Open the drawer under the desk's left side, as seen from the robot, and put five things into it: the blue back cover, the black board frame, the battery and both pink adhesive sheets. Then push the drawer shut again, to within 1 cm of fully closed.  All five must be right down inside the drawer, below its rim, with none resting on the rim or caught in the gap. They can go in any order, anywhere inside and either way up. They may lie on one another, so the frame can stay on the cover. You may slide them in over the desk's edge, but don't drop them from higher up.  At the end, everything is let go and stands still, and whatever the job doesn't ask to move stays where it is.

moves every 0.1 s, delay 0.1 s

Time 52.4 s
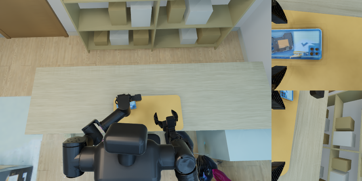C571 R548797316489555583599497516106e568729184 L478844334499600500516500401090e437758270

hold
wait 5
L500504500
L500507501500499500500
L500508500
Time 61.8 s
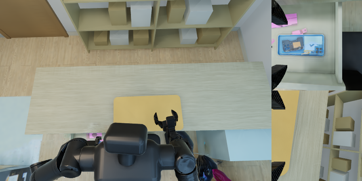C571 R548797316489555583599497516106e568729184 L424846252498600505501505400086e377729216

L480478479506500499500
L476489473506500500500
L476496473507500500500
L476500474506500501500
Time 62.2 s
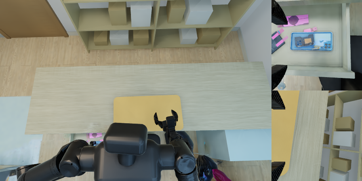C571 R548797316489555583599497516106e568729184 L417842245499599515501515401086e371718213

L477502477505500501500
L482503482504501500500
L488502489
L490501492501500501500
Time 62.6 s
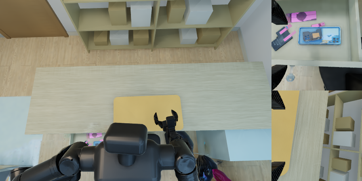C571 R548797316489555583599497516106e568729184 L410843237499598521501521402086e369711212

L491501494503500500500
L491501492
L492501493502500501500
L493501496
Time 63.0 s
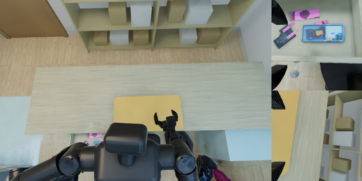C571 R548797316489555583599497516106e568729184 L407843235498597524501524403086e369710211

L494501494
L494501495502500500500
L494501496
L496501496
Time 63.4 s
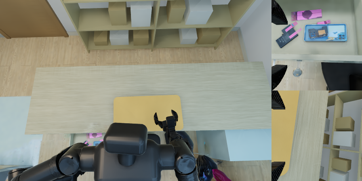C571 R548797316489555583599497516106e568729184 L406844233498597526501526403086e369709211

hold
hold
hold
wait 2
L490501491504500500460
